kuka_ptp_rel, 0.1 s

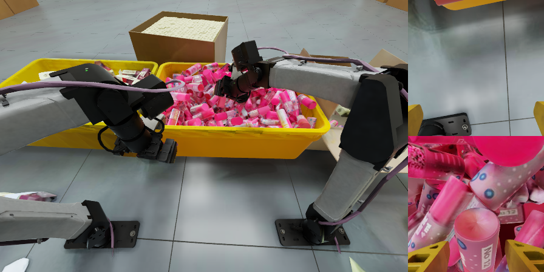R joints 27 105 87 -28 -2 31, 446 -72 179, 59 35 -72, 8 -92 -38, 48. L joints -47 73 71 -80 -6 -37, 162 158 183, 16 -3 -99, -18 -98 0, 94. Camera -87 13 566, 64 -1 -77, -1 -100 0

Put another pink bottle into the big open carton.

R: PTP_REL {A1 0.04, A2 0.15, A3 0.19, A4 0.11, A5 0.12, A6 0.07}
R: GRIP(46.9)
L: GRIP(94.2)
